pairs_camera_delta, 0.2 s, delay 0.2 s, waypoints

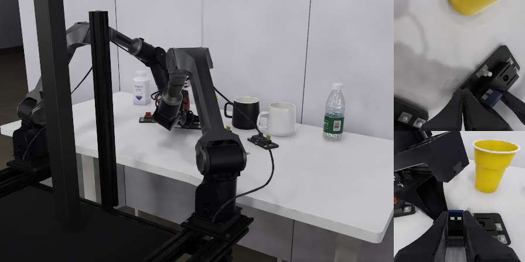R -46 -42 1595, 20 0 98, 98 7 -20, 16. L -64 -42 1632, 33 93 16, 57 -6 -82, 0. Camera 500, 0 -95 -32

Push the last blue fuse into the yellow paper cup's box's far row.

R: position x=-2 y=-32 z=-13 rotation rx=-1.6 ry=+1.7 rz=+1.1 grip=-16 | L: position x=-1 y=-38 z=-13 rotation rx=+2.0 ry=-0.8 rz=+0.4
